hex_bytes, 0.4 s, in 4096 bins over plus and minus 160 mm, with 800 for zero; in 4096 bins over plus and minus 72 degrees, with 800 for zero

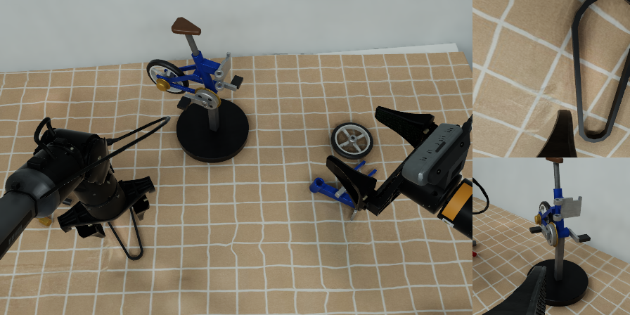R 164 527 318, -70 15 70, 70 -3 71, 99. L -191 714 278, 3 100 0, 89 -2 45, 60. Camera 776, 0 88 48, 100 0 0

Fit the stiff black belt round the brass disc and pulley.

8008008008008008000027F57ED9298188037FE67E
